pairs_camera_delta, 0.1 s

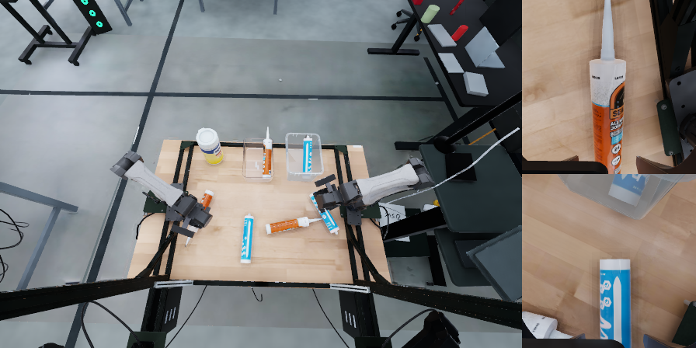R 318 160 996, -15 11 98, 91 -37 18, 66. L -296 164 979, -14 37 92, -94 -34 -1, 68. Camera 1052, 2 -41 -91

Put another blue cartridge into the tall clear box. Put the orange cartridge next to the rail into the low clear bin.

R: position x=-1 y=+2 z=+11 rotation rx=+0.3 ry=+0.3 rz=-0.2 grip=+1 | L: position x=-1 y=+4 z=+10 rotation rx=+0.4 ry=-0.4 rz=+0.1 grip=+2
